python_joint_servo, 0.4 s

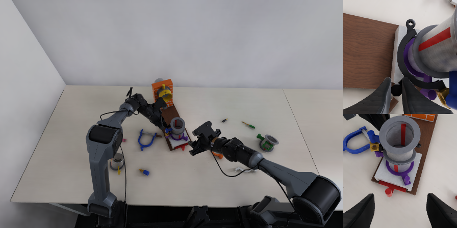R joints 33 79 -43 4 14 -4, 279 -57 162, 53 47 -71, 65 -76 -2, 60. L joints -16 119 -86 -37 58 67, 400 94 91, 2 -53 -85, -86 -44 25, 11. Camera -117 41 929, 57 2 -82, 3 -100 0
right.servo_j([0.573, 1.378, -0.756, 0.077, 0.243, -0.070])
right.gripper.move(0.060)
left.servo_j([-0.275, 2.085, -1.496, -0.642, 1.015, 1.166])
left.gripper.move(0.011)

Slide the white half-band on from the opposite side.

left.servo_j([-0.293, 2.071, -1.477, -0.647, 1.002, 1.157])
left.gripper.move(0.000)
